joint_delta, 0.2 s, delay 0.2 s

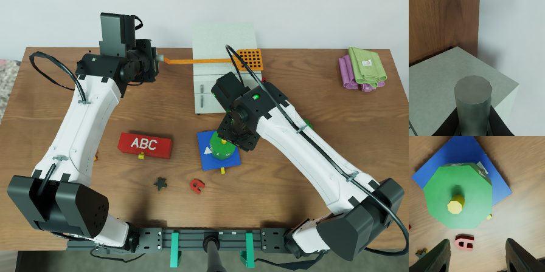R joints 35 100 91 -77 0 63, 277 -60 187, 6 3 -100, -48 -88 -6, 42. L joints -8 102 96 -38 7 -97, 490 170 273, 69 -20 -69, 71 3 70, 17. Camera 67 33 794, 34 -1 -94, 0 -100 1

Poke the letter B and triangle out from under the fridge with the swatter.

R556562560506601522499 L499487461516498495486
